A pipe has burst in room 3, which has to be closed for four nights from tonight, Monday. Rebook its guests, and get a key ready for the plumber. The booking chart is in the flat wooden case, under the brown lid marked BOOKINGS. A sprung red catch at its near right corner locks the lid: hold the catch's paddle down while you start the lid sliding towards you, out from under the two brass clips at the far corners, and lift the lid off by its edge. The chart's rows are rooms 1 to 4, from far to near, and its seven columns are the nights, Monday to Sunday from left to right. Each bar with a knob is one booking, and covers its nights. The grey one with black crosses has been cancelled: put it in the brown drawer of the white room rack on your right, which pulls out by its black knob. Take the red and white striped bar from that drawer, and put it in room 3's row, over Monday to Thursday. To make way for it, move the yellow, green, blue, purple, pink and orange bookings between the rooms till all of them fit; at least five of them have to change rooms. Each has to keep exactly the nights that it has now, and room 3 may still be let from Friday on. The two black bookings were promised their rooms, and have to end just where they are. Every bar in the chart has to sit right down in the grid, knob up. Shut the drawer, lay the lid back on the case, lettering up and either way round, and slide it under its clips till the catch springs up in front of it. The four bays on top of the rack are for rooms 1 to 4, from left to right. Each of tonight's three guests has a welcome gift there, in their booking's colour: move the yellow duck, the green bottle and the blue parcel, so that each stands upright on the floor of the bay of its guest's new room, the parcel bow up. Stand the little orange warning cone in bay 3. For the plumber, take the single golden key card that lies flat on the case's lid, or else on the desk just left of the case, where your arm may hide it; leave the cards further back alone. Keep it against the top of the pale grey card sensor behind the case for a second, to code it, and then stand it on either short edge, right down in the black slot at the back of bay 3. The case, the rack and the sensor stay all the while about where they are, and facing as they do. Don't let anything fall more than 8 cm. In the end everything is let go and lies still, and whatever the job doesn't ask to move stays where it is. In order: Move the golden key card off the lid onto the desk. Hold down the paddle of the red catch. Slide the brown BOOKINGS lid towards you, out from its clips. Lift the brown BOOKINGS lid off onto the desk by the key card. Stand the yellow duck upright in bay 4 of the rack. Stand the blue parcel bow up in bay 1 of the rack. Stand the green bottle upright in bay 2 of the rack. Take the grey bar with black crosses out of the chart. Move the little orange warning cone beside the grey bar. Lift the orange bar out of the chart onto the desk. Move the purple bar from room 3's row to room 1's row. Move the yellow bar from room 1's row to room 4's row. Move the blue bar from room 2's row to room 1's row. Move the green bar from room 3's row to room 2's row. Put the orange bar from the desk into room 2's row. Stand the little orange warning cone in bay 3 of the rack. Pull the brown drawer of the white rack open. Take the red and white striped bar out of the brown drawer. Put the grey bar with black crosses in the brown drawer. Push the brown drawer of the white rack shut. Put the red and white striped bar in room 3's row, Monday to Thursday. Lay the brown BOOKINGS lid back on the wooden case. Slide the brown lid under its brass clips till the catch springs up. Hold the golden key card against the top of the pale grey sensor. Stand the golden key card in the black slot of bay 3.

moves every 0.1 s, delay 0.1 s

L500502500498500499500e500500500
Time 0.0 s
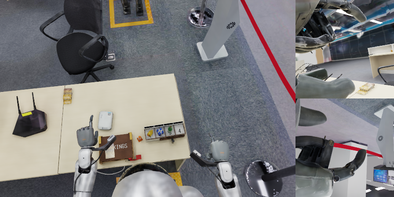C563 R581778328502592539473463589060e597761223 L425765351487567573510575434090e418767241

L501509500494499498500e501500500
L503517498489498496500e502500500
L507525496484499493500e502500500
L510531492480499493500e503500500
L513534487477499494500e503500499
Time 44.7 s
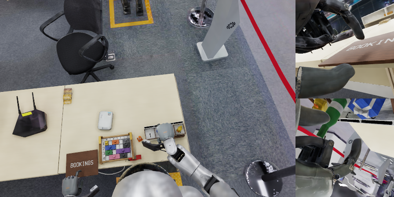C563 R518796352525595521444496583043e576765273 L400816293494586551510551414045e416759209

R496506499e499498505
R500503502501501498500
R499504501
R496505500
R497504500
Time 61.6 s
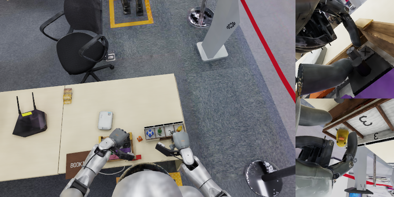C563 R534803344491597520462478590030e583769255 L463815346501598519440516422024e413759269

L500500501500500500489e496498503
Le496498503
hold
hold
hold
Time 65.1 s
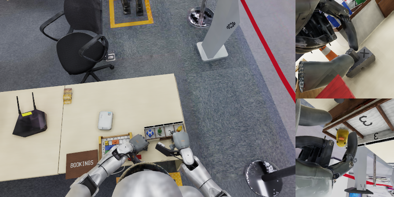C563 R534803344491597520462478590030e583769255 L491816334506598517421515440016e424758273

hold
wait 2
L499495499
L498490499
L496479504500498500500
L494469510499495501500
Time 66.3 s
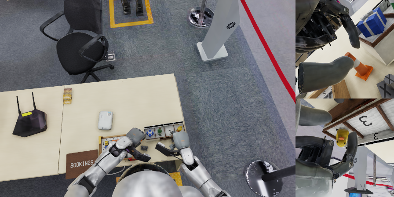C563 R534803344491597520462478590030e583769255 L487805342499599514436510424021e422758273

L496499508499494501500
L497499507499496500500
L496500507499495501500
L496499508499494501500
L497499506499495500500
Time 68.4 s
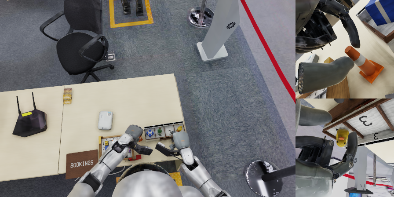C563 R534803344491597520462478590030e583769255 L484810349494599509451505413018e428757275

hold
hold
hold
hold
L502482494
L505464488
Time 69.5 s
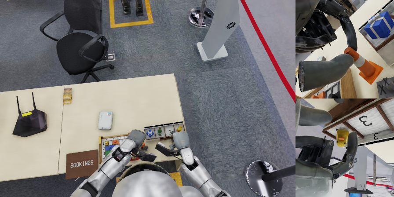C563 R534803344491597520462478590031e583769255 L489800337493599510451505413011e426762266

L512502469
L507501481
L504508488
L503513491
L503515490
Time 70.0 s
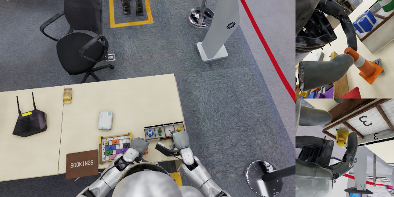C563 R534803344491597520462478590031e583769255 L493802326493599510451505413011e427764259

L503512492
L502510494
L502508495
L502506495
L502505496
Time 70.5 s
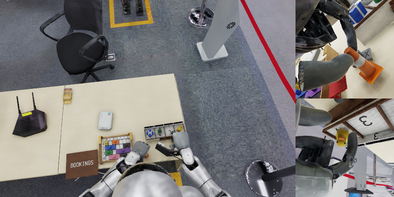C563 R534803344491597520462478590031e583769255 L494808323493599509451505413011e427765257

L501506498
L500506499
L500506498
L501503499
hold
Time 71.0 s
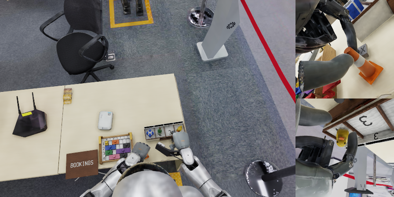C563 R534803344491597520462478590031e583769255 L494810323493599510451505413011e428765256

hold
hold
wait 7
L499501499500500500516
L499501499500500500516
L499500500500500500508
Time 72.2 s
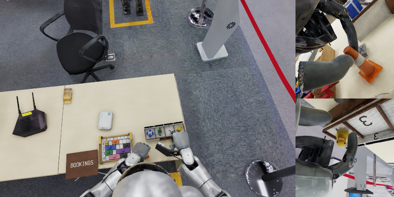C563 R534803344491597520462478590031e583769255 L494811322493599509451504413016e428765256

hold
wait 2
L500494500
L500489499
L499471499501499499505
L499455499500499499505
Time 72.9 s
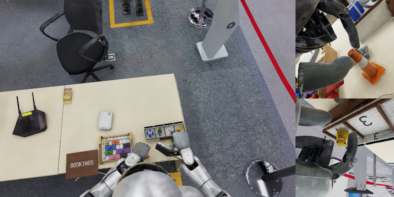C563 R534803344491597520462478590031e583769255 L494807322493599509451504413020e427765256

L500469501
L501491502
hold
hold
L487505510499496502500e498499502
L452516531496485506500e492498507
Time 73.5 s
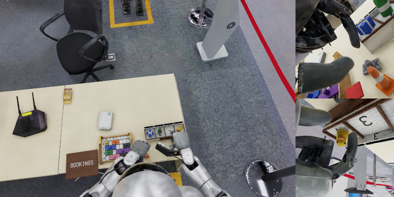C563 R534803344491597520462478590031e583769255 L493798323493599509452504412021e426765256

L413525548492473510500e486496513
L391526550490467511500e483495515
L399520538491470508500e484494514
L431512521494479504500e489496509
L471504508498491502500e495498504
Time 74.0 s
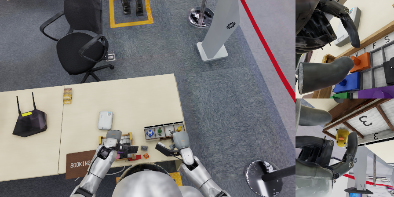C563 R534803344491597520462478590031e583769255 L451808343480597488496487401021e420763261

L494501501
hold
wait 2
L500509501
L501518501
L501516501
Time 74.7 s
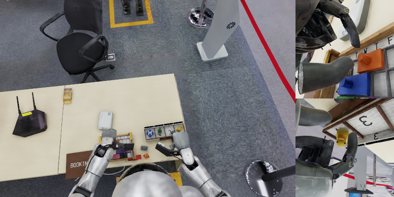C563 R534803344491597520462478590031e583769255 L446811344479597487501486401021e419763262

L501511501e511501499
L500505502500501500496e512502498
L501503499
L500501499499499500488
L500501499499500500488
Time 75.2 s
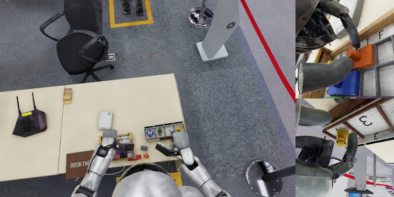C563 R534803344491597520462478590031e583769255 L446815345479597487500486401018e422763262

hold
hold
hold
hold
L493479500
L487457500
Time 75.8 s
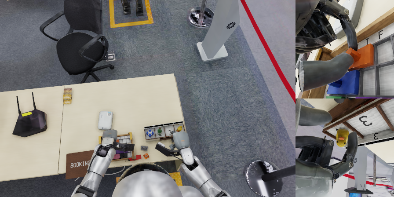C563 R534803344491597520462478590031e583769255 L446814344479597485500485401011e422763262

L476464503
L468483503e486500496
L464491502e484499496
L479493501
L477495502
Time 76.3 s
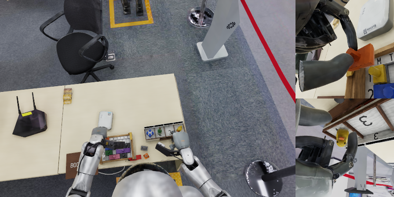C563 R534803344491597520462478590031e583769255 L433803345479597485500485401011e415763261

L471497502
L462496503
L476497503
L476500503
L471503502
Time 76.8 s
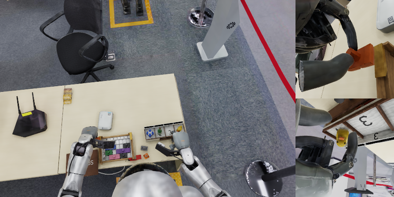C563 R534803344491597520462478590031e583769255 L419802345479597485500485401011e406761260

L464504502
L477502503
L489509503
L496516502
L497518500
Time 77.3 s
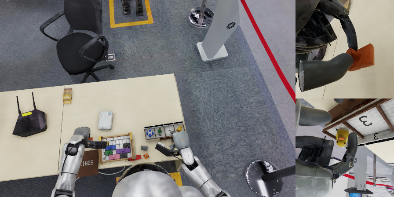C563 R534803344491597520462478590031e583769255 L408806346479597486500485401011e400758260

L498514501
L499510502
L500508502
L500506502
L500505502
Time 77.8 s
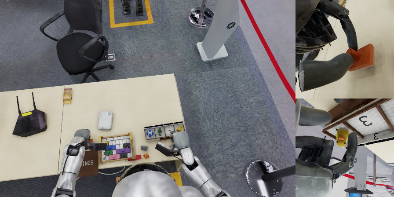C563 R534803344491597520462478590031e583769255 L406814345479597485501485401011e400758261

L500503503
L502503502
L502504502
L502504502
L501502501
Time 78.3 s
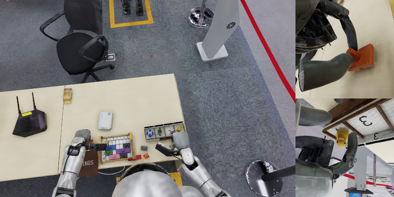C563 R534803344491597520462478590031e583769255 L406816346479597486501486401011e401758261

L502502499
L502502499
L502502499
L502502499
L502502499
L502502499
L502502499
L502502499
L502502499
L502502498
L502502498
L502502498
L502502498499500500516
L502502498499500500516
L502501499500500499508
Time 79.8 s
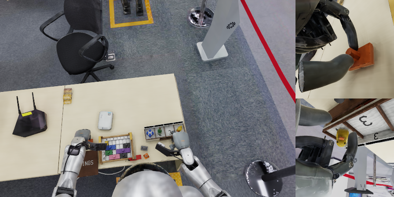C563 R534803344491597520462478590031e583769255 L406816346479597486501485401015e401758262

hold
hold
hold
L500495500
L501490499
L499477500
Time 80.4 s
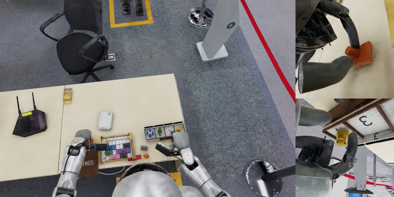C563 R534803344491597520462478590031e583769255 L406816345480597485500485401019e401758261

L498467501
L497463502501500501505
L498463502501500501505
L498478502
L498492503
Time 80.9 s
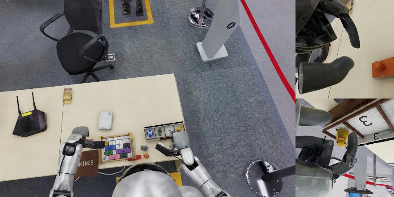C563 R534803344491597520462478590031e583769255 L406801345479597485500485401021e398758260

L498498501
L499498501
L499498501
L499498501
L499499501
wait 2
L506501502501503500500e500500500
L525505502503510500500e502501500
L549510499506520500500e505503498
L570514493507528499500e507504497
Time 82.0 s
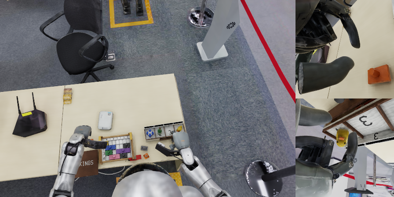C563 R534803344491597520462478590031e583769255 L413800346478597492490489401021e399758260

L583517483507533497500e508504497
L585517473507535496500e508504496
L577515465505533497500e507504496
L562512466504527497500e506503497
L539507476502517498500e504502498
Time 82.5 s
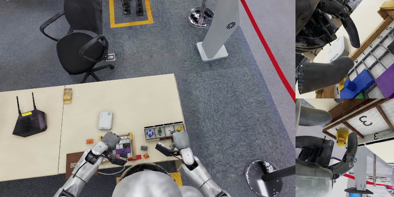C563 R534803344491597520462478590031e583769255 L452807335485598516437503422021e402760258

L515504488500507499500e502501499
L504501497
hold
hold
hold
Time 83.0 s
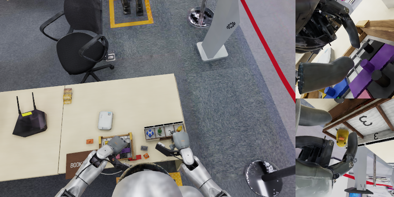C563 R534803344491597520462478590031e583769255 L459809331489598518430505429021e403760258

hold
L500509498
L500518497
L500517497
L501512499e496496508
L501506501500500500496e493494510
L499501502
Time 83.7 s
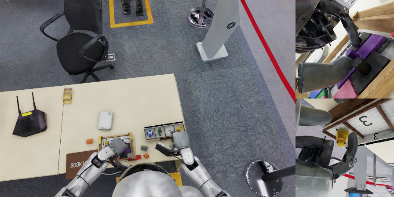C563 R534803344491597520462478590031e583769255 L459815330490598518430506429021e403760259

L500499501500500501488
L500500501500500500489
hold
hold
hold
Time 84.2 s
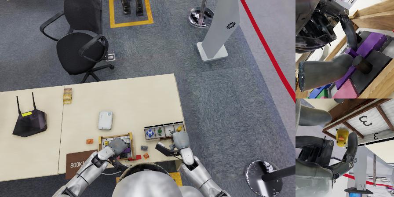C563 R534803344491597520462478590031e583769255 L459815330489598518430505429011e402759261

hold
L499476504
L499453508
L496461523
L495481532
L494490534
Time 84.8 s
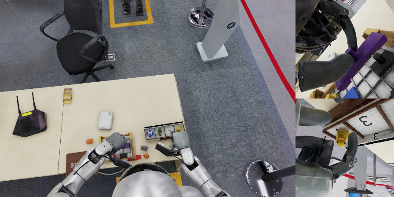C563 R534803344491597520462478590031e583769255 L458803336489598518429505429011e400757264

L497492523
L498505511
L500516504
L500518502
L500514502
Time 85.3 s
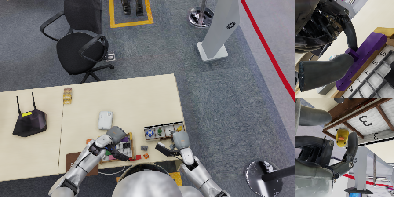C563 R534803344491597520462478590031e583769255 L457805344489598518430505429011e403755270

L499511502
L500509501
L500507501
L500506501e499497505
L500506501e499497505
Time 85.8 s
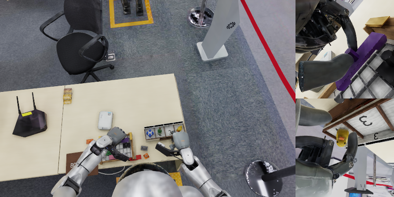C563 R534803344491597520462478590031e583769255 L457810344489598518430505429011e405756271

L498506502
L499506501
L501503501
hold
hold
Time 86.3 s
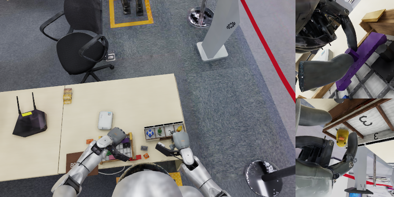C563 R534803344491597520462478590031e583769255 L457812345489598518430505429011e405755272

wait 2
L501503500499500501500
L501506500
L501505500498501501500
L500504500
L500504501
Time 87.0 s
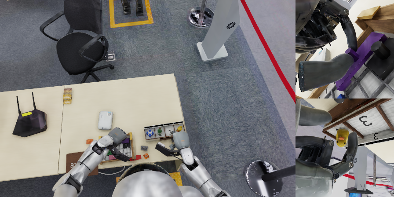C563 R534803344491597520462478590031e583769255 L457814345488598516429503429011e406755273

L500506500
L501506501
L501504501
L500502500
L499502499
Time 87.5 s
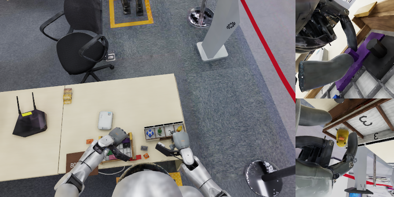C563 R534803344491597520462478590031e583769255 L458815346488598516429503430011e408755274

L499502499
L499502499
L499502498
L499502498
L499502499
L499501499
L499501499
L499501499
L499501499
hold
L499501499500499500516
L499501499500499500516
L500500500500500500508
hold
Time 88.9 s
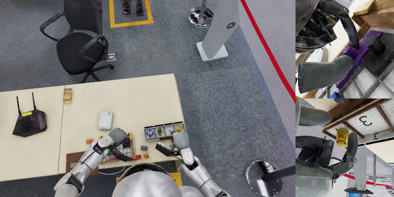C563 R534803344491597520462478590031e583769255 L457816345488598516429503429018e408755274

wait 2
L500494500
L500489499
L500479500501500499506
L501472501501500499505
L501481502
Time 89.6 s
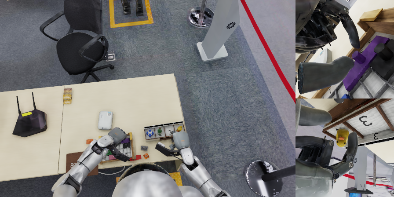C563 R534803344491597520462478590031e583769255 L457811344487598515429502429021e405755273

L501492502
L500497502
L501497502
L501498502
L501498502
L501498501
L501498501
hold
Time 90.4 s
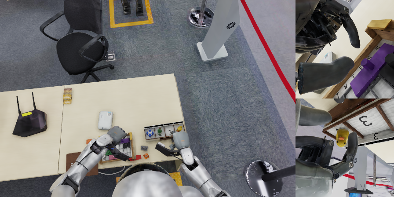C563 R534803344491597520462478590031e583769255 L457808345488598516429503429021e404754273

L500499501500498500500e501501499
L500499503501493499500e504505495
L500499505503487499500e509509489
L496499506503481500500e513513483
L489499504503476500500e515515479
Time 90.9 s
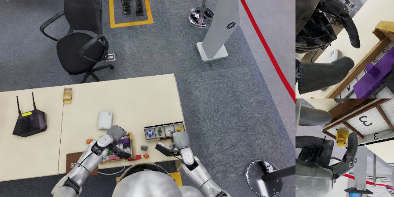C563 R534803344491597520462478590031e583769255 L456807347486597518440506420021e406757270

L481501501503472500500e516515475
L473503496501469501500e517514473
L467505491499469503500e518513473
L463506486498472504500e517510475
L465507482497475504500e514508477
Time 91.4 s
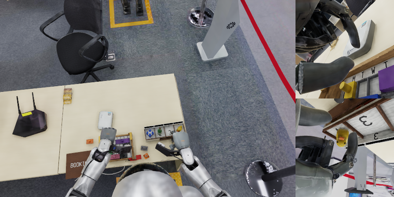C563 R534803344491597520462478590031e583769255 L443807347474596511489508401021e414763258

L471506483497480503500e511505482
L483504488498488502500e507503489
L493502494499496501500e502501495
L498501498
hold
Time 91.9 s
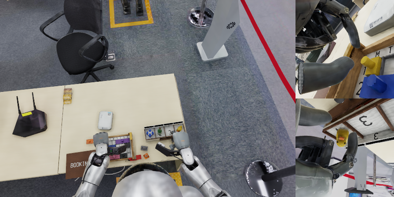C563 R534803344491597520462478590031e583769255 L433809342469595501512505401021e418765251

hold
hold
hold
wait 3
L500508501
L500516502
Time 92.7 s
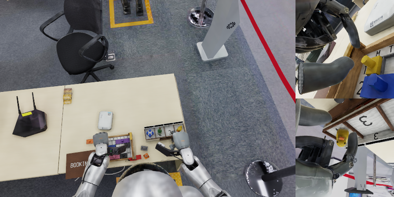C563 R534803344491597520462478590031e583769255 L433809342469595501512505401021e418765251

L501516502
L502511502
L502505502500500500496
L501501502
L501499502501500500488
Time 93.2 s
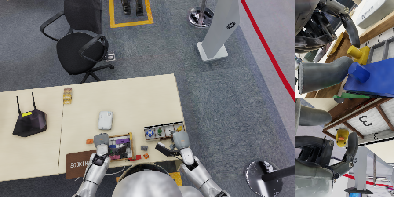C563 R534803344491597520462478590031e583769255 L432815342468595500512504401021e419765253

L501499502501500500489
hold
hold
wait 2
L501483496
L501465492
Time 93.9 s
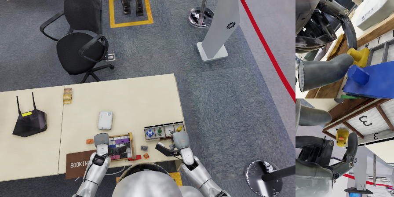C563 R534803344491597520462478590031e583769255 L433814342468595501512505401011e419765252

L502471480
L503484470
L502494472
L503498472e506502473
L503501471e507501470
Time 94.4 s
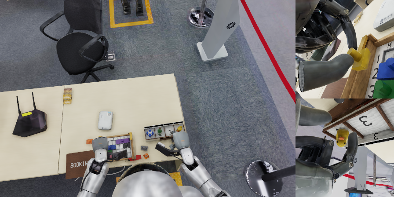C563 R534803344491597520462478590031e583769255 L434803332468595502512506401011e417766242

L504504471
L501502483
L500508491
L500511495
L500513494
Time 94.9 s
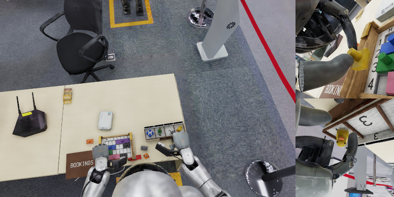C563 R534803344491597520462478590031e583769255 L435805323469595502513506401011e419766233

L500511495
L500509495
L500508496
L500507496
L500507496
